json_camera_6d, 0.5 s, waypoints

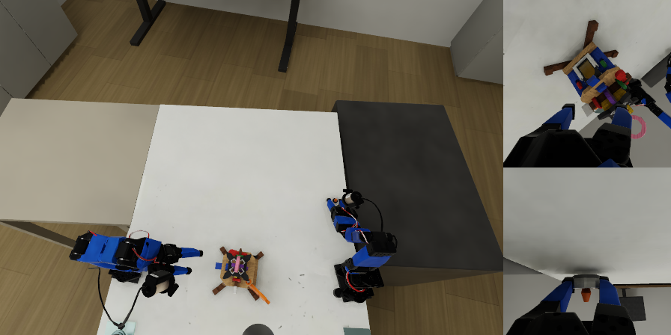R 272 114 862, 0 -46 89, -100 -5 -2, 28. L -149 236 642, 71 42 57, 57 -81 -11, 45. Camera 824, 2 -47 -88
{"right": {"position": [0.272, 0.114, 0.862], "rotation": [-0.055, 0.887, 0.458, -0.998, -0.051, -0.022], "gripper": 0.028}, "left": {"position": [-0.149, 0.236, 0.642], "rotation": [-0.416, -0.403, 0.815, 0.573, -0.812, -0.109], "gripper": 0.045}}

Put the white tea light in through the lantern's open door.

{"right": {"position": [0.202, 0.111, 0.828], "rotation": [0.097, 0.876, 0.472, -0.970, 0.188, -0.151], "gripper": 0.000}, "left": {"position": [-0.149, 0.234, 0.640], "rotation": [-0.417, -0.402, 0.815, 0.573, -0.813, -0.108], "gripper": 0.046}}
